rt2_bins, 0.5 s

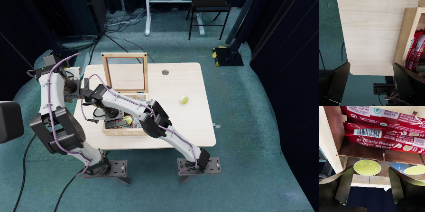R 235 135 77, 1 -11 -99, 99 16 -1, 72. L 305 350 169, 34 0 -94, 2 -100 0, 87. Camera -143 -31 866, 50 -1 -87, -3 -100 0

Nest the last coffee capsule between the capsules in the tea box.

0 137 102 155 178 131 96 44 128 128 128 128 128 128 0
